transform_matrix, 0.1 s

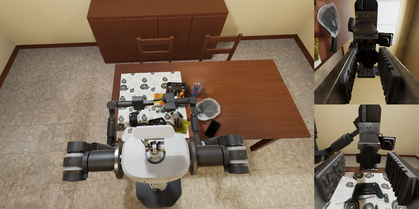R 448 -9 277, -3 100 -1, 100 3 -1, 46. L 450 17 280, 0 -100 1, 0 1 100, 23. Camera -180 -13 1382, 49 -1 -87, -4 -100 -1
right matrix: 0.009 1.000 -0.030 0.448 0.012 0.029 0.999 -0.009 1.000 -0.009 -0.012 0.277; gripper: 0.046
left matrix: 1.000 -0.001 0.000 0.450 0.000 0.008 -1.000 0.017 0.001 1.000 0.008 0.280; gripper: 0.023

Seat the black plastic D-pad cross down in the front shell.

right matrix: 0.010 1.000 -0.029 0.448 0.012 0.029 0.999 -0.007 1.000 -0.010 -0.012 0.278; gripper: 0.037
left gripper: 0.009
